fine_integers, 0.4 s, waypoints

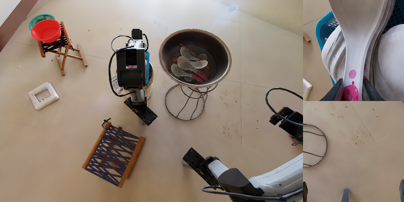R 270 -279 669, 45 -1 -89, 0 -100 1, 98. L 195 492 430, 9 47 -88, 29 -86 -43, 21. Camera -133 11 1169, 25 24 -94, 69 -72 0
26969,-27894,66883,30452,33,7237,9817,19462,49169,42998,-26338,-3573,-2120,2104

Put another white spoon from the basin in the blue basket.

26970,-27888,66886,30454,36,7239,9820,19511,49271,43058,-26285,-3587,-2154,1005
